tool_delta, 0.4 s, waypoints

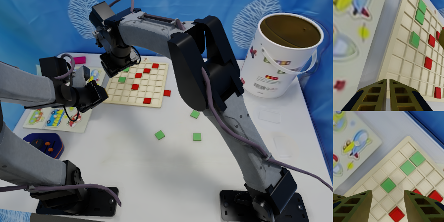R -184 485 499, -30 89 35, 77 1 64, 42. L -238 535 416, 35 74 57, 84 -52 17, 2. Camera 555, -3 84 55, 100 4 0

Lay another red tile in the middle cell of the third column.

R445535474515497472499 L496497501502499500501
